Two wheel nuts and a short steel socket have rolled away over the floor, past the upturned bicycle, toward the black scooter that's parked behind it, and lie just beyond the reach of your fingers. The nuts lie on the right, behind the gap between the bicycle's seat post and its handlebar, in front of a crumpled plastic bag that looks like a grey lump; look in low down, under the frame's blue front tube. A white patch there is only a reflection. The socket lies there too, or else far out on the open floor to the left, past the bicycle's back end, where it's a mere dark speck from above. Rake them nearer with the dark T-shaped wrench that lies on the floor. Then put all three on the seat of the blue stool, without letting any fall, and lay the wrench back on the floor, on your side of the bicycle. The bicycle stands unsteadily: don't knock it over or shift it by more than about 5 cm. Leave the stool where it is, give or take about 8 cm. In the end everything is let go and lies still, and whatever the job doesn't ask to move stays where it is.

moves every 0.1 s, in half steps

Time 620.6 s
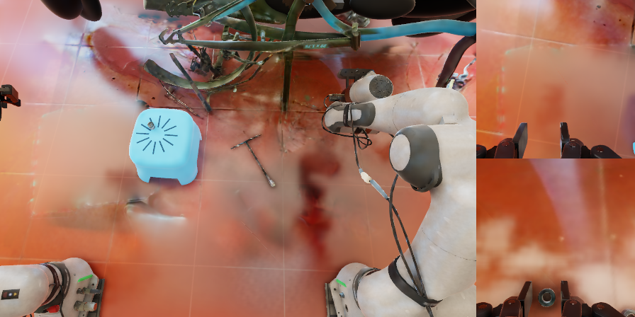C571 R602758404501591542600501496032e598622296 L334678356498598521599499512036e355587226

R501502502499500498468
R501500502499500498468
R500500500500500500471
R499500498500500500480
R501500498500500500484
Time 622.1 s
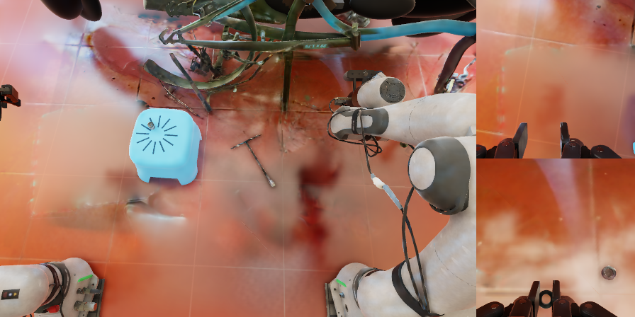C571 R601743392501591542600500496016e597608284 L334678356498598521599499512036e355587226

R501496498
hold
R501498504
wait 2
R477494500500496500490
R453492496500494500490
R416484487500490500490
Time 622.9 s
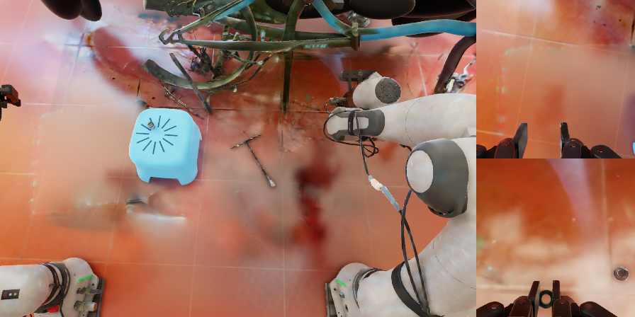C571 R594742392500591542600500500016e595607282 L334678356498598521599499512036e355587226

R399478479500488500490
R386470476500486500490
R386468476498486499490
R386466476498486499490
R384464475498486499490
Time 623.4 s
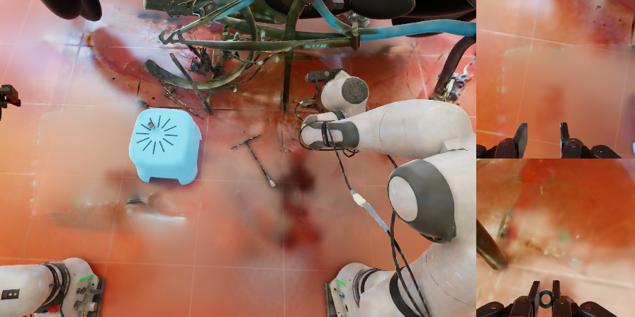C571 R564735386494591541599500513016e584603275 L334678356498598521599499512036e355587226

R388460474500486500490
R390458475500486500490
R392454475500486500490
R392452475499486498490
R394446474499486498490
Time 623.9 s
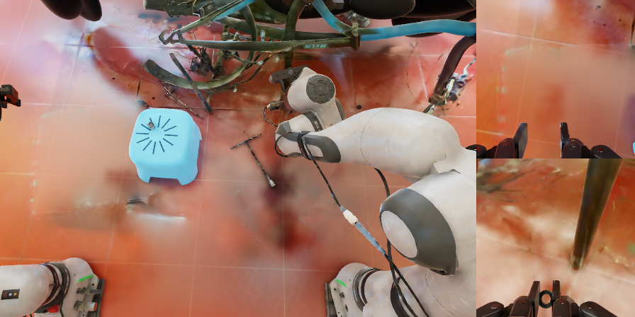C571 R533723380488591541596500527016e577599267 L334678356498598521599499512036e355587226

R396444474499486498490
R398440473500486500490
R397438471500486500490
R399436471500486500490
R401436470499486498490
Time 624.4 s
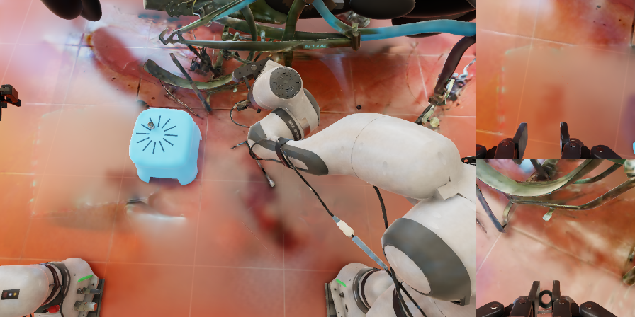C571 R505707373482590539592501540016e574597260 L334678356498598521599499512036e355587226

R399442469499484498490
R396448468500484500490
R394456466500484500490
R392466467500484500490
R386478466499484498490
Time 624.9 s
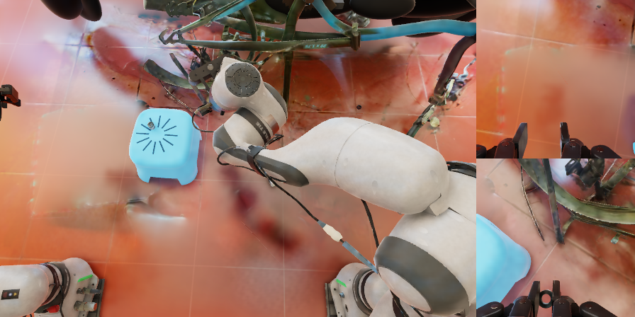C571 R477695363476590536584501554016e568598259 L334678356498598521599499512036e355587226

R385484464499484498490
R387498464499484498490
R388506461499482498490
R400520467499484498490
R409522470499488498490
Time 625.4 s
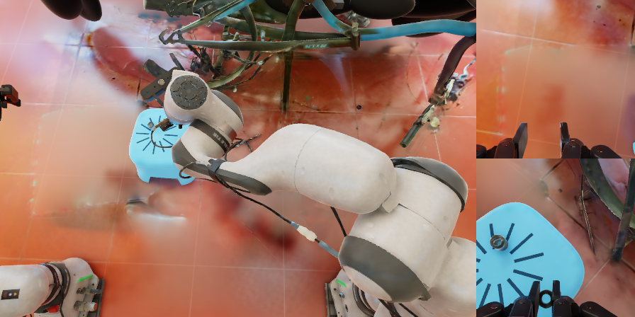C571 R448697352471590532575501566016e557605262 L334678356498598521599499512036e355587226

R435534480499492498490
R448542485499494498490
R474548496
R486546504
R497534505
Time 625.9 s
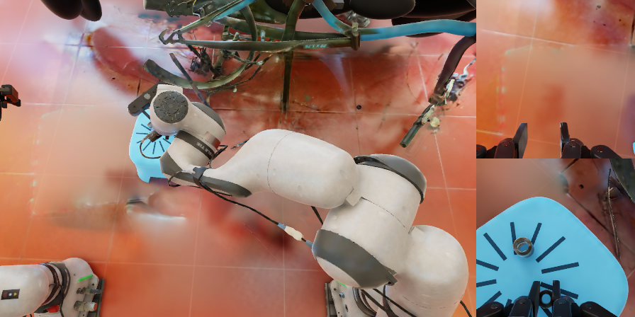C571 R438708350471591530572500569016e550612266 L334678356498598521599499512036e355587226

R499522504
R499510502
R501508504
R501504502502498499517
R501502502500498500517
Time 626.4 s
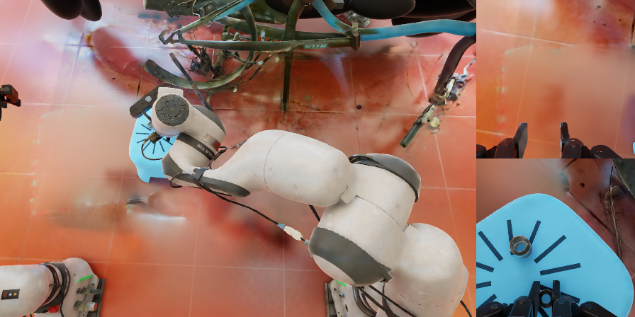C571 R438711350471591530572500570020e549613267 L334678356498598521599499512036e355587226

R502502501500500500517
R502502501500500500509
hold
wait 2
R501476498
R505450497
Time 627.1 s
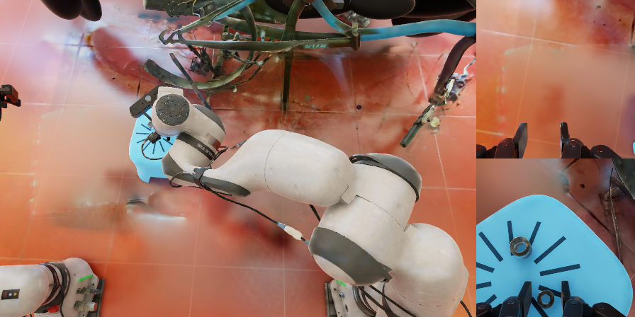C571 R438710350470591530572500570033e549613267 L334678356498598521599499512036e355587226

R516434498
R527440501500504500500
R549470514500508500500
R568488523500510500500
R597500536501512502500
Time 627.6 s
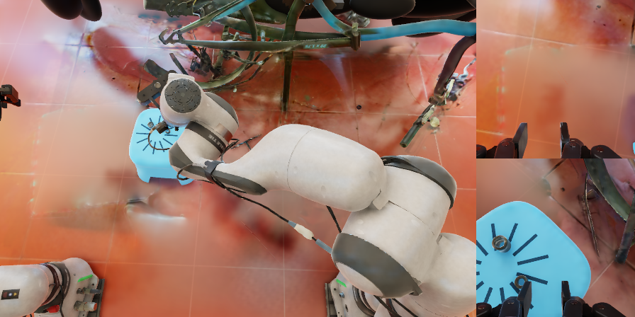C571 R450699354473591532576500565033e557605263 L334678356498598521599499512036e355587226

R612504539501514502500
R620516539501516502500
R615522536500518500500
R613532534500518500500
R613536534500518500500
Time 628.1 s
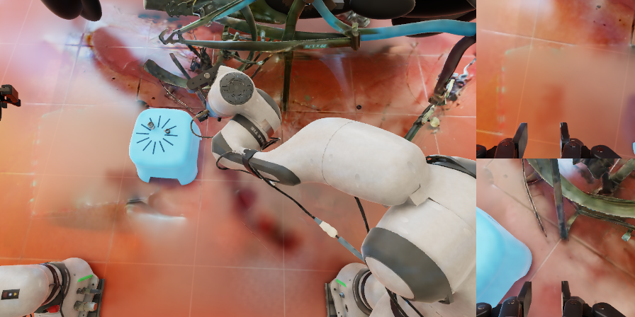C571 R480705364478591536585500552033e567600262 L334678356498598521599499512036e355587226

R613542534500516500500
R610548533498516501500
R608548531498516501500
R608548531498518501500
R609546529500518500500
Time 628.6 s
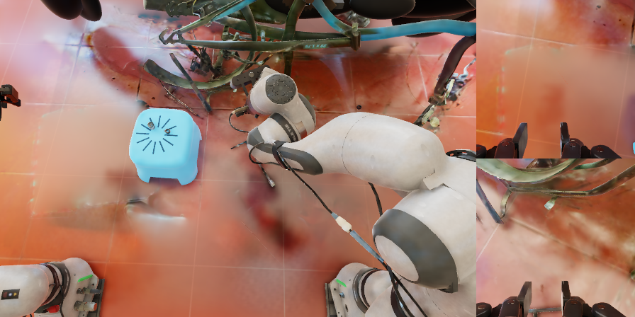C571 R510718373484591538592500538033e573599264 L334678356498598521599499512036e355587226

R611544528500516500500
R615540527500516500500
R617536527500516500500
R614534525500516500500
R616534523500518500500
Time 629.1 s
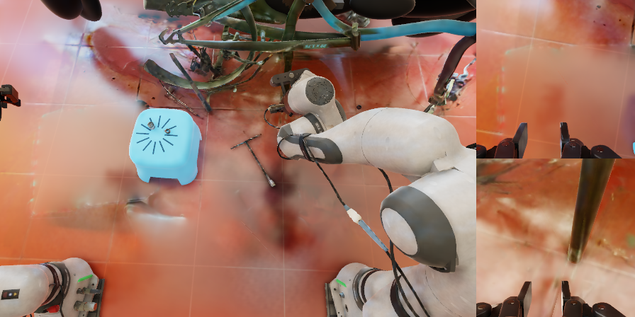C571 R538727379490592539597500525033e578600269 L334678356498598521599499512036e355587226

R618530524500518500500
R618528524502516499500
R618526523502516501500
R620526522501516502500
R622526522501516502500
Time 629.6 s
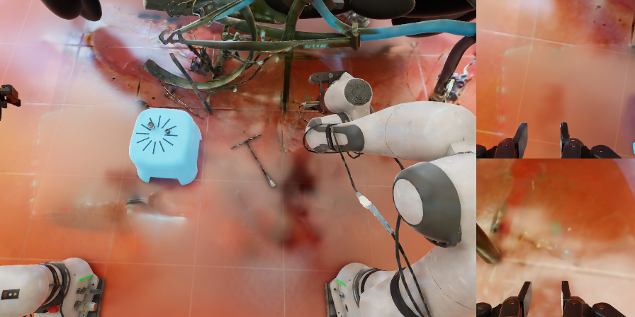C571 R570735384496591541600500509033e585602274 L334678356498598521599499512036e355587226

R620522522500516500500
R617522521502516499505
R617522521502516499505
R617520521502514501505
R613520522501514502500
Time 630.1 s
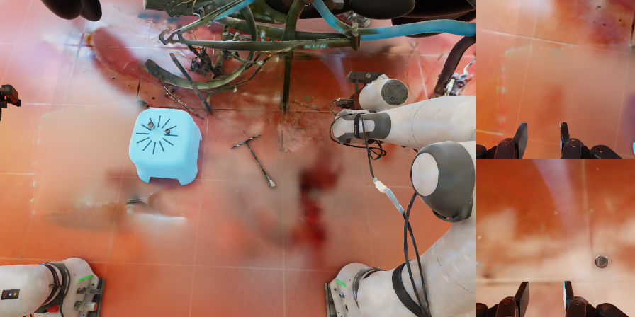C571 R605742389503591541600500492038e597606281 L334678356498598521599499512036e355587226

R592514519501512502500
R576512515500510500500
R546508510500506500500
R537504509502506499500
R518502506
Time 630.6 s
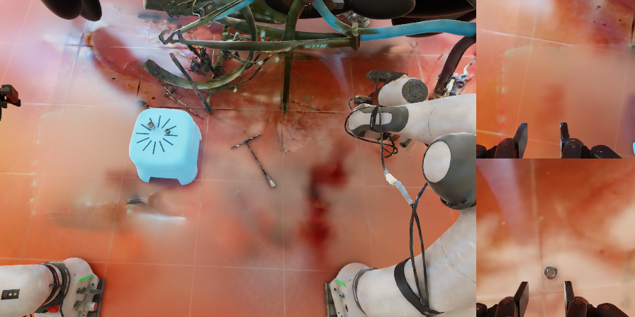C571 R621744392506591542599500485039e604609284 L334678356498598521599499512036e355587226

R505500505
hold
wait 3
R501520510
R501538520
R503552528500500500493
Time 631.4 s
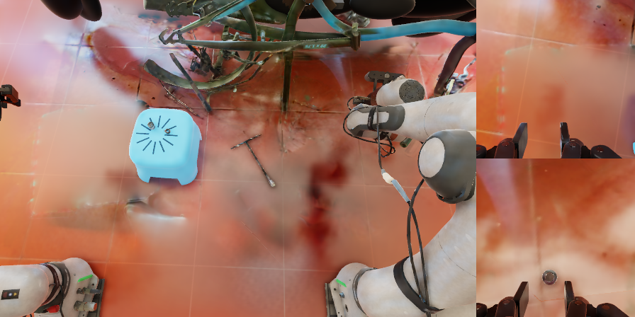C571 R621749394506591542599500484038e605613287 L334678356498598521599499512036e355587226

R505548528500500500493
R505534519500500500495
R504522515
R503514510
R502510508
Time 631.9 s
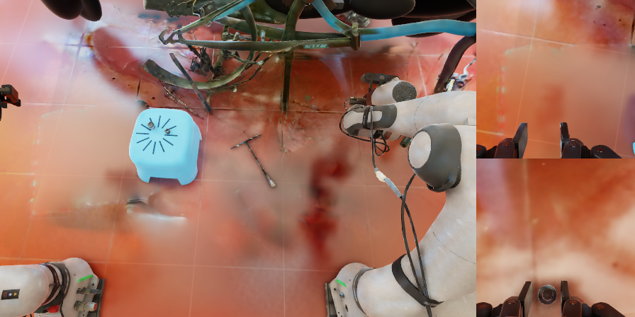C571 R622757398506591541599500484032e605620293 L334678356498598521599499512036e355587226

R502506506
R501504504
R501502502500500500468
R501500502500500500468
R501498502500500500471
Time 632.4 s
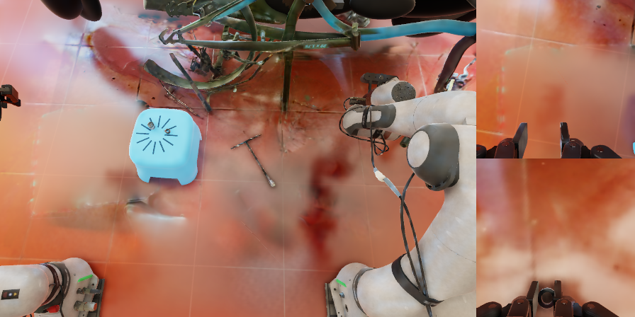C571 R622758399506591541599500484018e606620293 L334678356498598521599499512036e355587226

R500500500500500500481
R500500500500500500483
R500500500500500500483
R500498500500500500483
hold
R500474492
R498448484
R494434454
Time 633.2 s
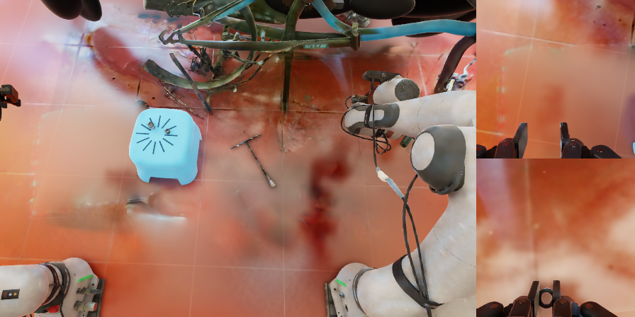C571 R622751397506591542599500484017e605616290 L334678356498598521599499512036e355587226

R490440432
R492462438
R495472458
R497488482
R500496492
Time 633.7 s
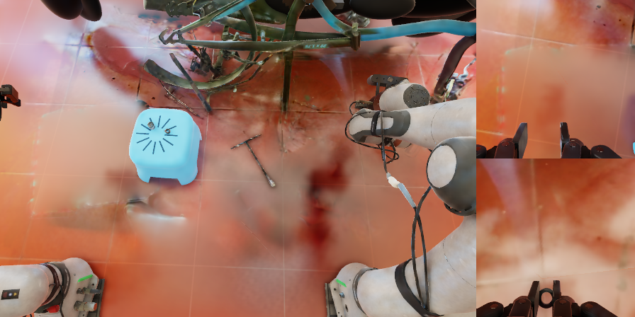C571 R620743386506591541599500484017e603606281 L334678356498598521599499512036e355587226

hold
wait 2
R477496498500496500490
R453494496500494500490
R415488492500490500490
R398484490500488500490
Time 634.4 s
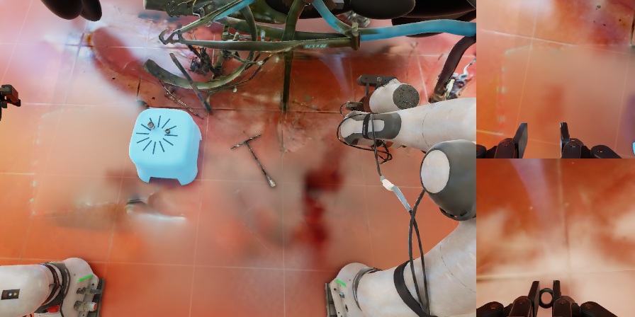C571 R608742386504591542600500490016e599605279 L334678356498598521599499512036e355587226

R385480487498488501490
R382476486498486499490
R381472482498486499490
R381470482498486501490
R385470481498486501490
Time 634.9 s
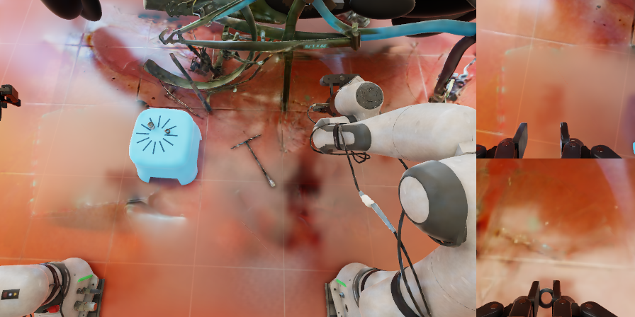C571 R576735382497591541600501504016e587601273 L334678356498598521599499512036e355587226

R388468482498486499490
R385462479499486498490
R385460479499486498490
R391456479500486500490
R393454479500486500490
